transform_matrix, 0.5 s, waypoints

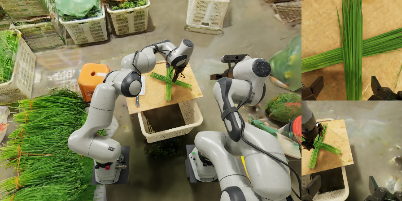R 350 -360 407, 48 -2 -88, 0 -100 3, 88. L 569 -165 107, 2 8 -100, 92 -38 -2, 88. Camera -197 45 1205, 46 -1 -89, -2 -100 0
right matrix: 0.876 -0.001 0.482 0.350 0.012 -1.000 -0.024 -0.360 0.482 0.027 -0.876 0.407; gripper: 0.088
left matrix: 0.380 0.925 0.016 0.569 0.921 -0.380 0.079 -0.165 0.079 -0.016 -0.997 0.107; gripper: 0.088

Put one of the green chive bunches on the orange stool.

left matrix: 0.367 0.929 0.040 0.576 0.924 -0.369 0.100 -0.171 0.108 0.000 -0.994 0.034
